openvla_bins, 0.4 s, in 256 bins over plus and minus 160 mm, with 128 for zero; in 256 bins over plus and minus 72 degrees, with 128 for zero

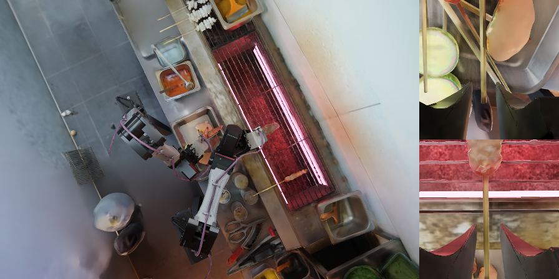R 150 6 1120, 67 -28 69, 43 90 -5, 27. L -87 103 1305, 36 -5 93, 68 70 -22, 28. Camera 1364, 0 -5 -100

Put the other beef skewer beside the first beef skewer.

128 128 129 128 128 128 78 128 128 128 128 128 128 80
